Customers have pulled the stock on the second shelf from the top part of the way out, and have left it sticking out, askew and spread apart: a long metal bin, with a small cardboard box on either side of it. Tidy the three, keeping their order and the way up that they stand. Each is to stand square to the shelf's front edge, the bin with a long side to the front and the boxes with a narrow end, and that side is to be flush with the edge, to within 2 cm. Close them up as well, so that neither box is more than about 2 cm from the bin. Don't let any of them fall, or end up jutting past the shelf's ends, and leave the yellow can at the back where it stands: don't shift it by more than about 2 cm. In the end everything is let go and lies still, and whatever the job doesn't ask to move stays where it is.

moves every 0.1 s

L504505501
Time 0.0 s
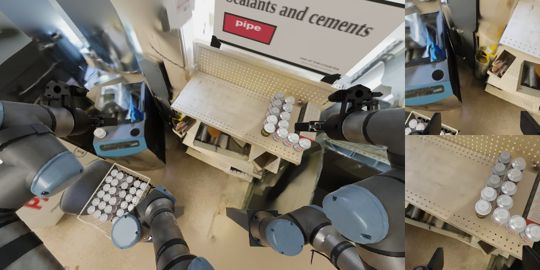C566 R595619315500588547600500500088 L412618319499587549600502499088

L507509501500501500500
L518522503501502500500
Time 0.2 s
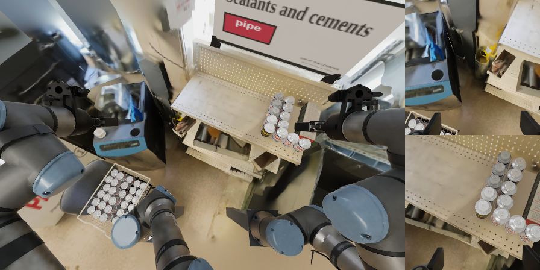C566 R595619315500588547600500500088 L413619320499587549600502499088

L527534505502503500500
L541552507503505500500
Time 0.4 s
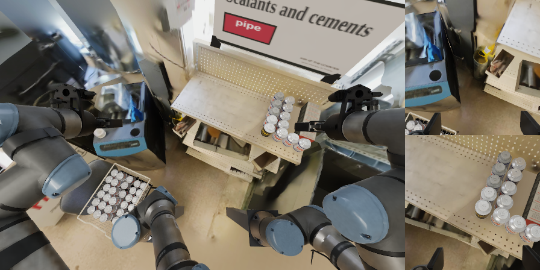C566 R595619315500588547600500500088 L416622320500587550600502498088

L552566509504506500500
L561578511505508499500
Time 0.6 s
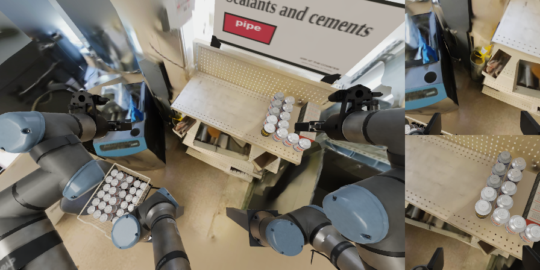C566 R595619315500588547600500500088 L422630321501586551600502496088

L567585512505508499500
L570589512505509499500
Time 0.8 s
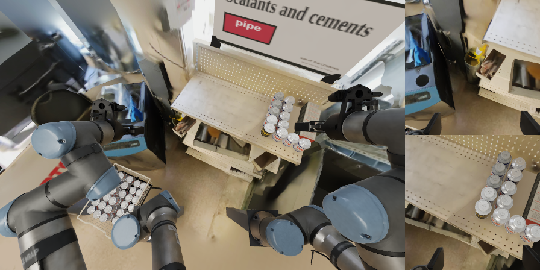C566 R595619315500588547600500500088 L429640323503585553600501492088

L572591512505509499500
L573593511505509499500
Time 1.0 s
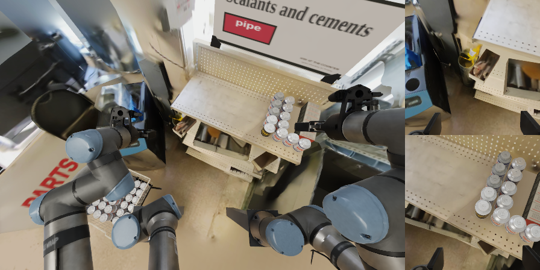C566 R595619315500588547600500500088 L438650325505584554599501488088

L574593511505509499500
L574593510505509499500
